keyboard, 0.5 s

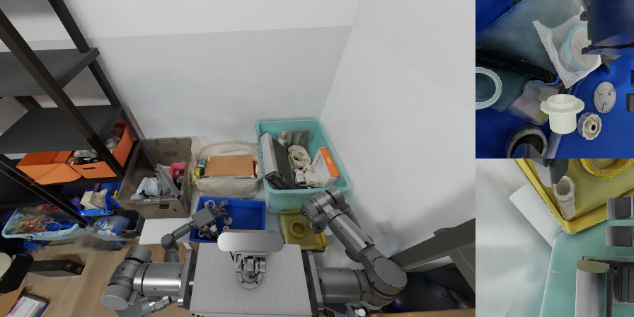R 405 1059 465, 41 89 19, 35 3 -94, 57, tips -59 -59 141, -74 -125 141, -50 -144 139, -6 -90 64. L -174 1160 470, 21 96 -21, 49 8 87, 118, tips -61 51 145, -88 182 129, -68 210 123, -11 105 32. Camera 1214, -2 75 66, 100 3 0

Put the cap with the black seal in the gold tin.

R> z3 L> a1 f6 s1 z3
